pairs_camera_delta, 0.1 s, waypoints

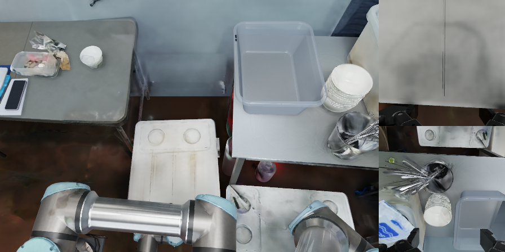R 497 -84 593, 8 -2 100, -100 -2 8, 88. L -78 504 1298, -9 33 94, 100 3 8, 87. Camera 1728, -5 -46 -89

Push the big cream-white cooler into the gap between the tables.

L: position x=-6 y=-21 z=+7 rotation rx=+0.6 ry=-0.5 rz=-0.5 grip=+1
